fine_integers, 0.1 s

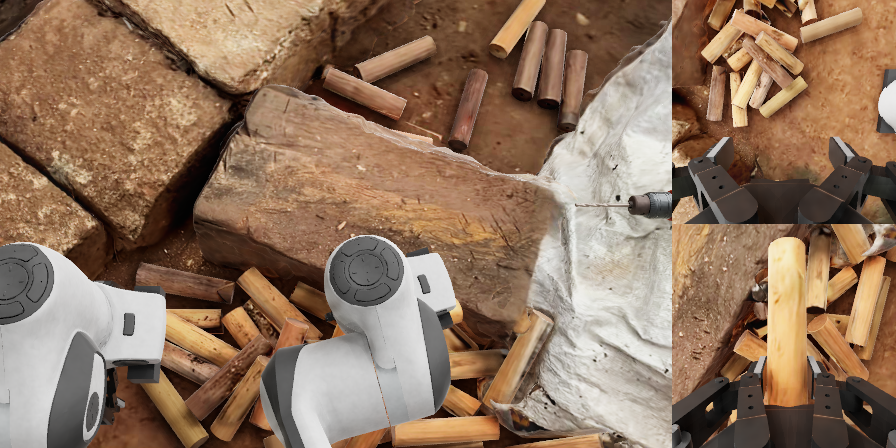R 399 -89 212, 6 -8 -100, -95 -31 -4, 33. L 327 206 331, 0 -3 -100, -100 -2 0, 85. Camera 144 -42 1326, 33 1 -94, 2 -100 0
39891,-8863,21166,25180,-18337,1505,3335,32674,20596,33097,22267,-21897,305,8496

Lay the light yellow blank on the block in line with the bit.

43415,-11007,20762,24575,-18653,1384,3,32671,20596,33092,22267,-21895,303,8497
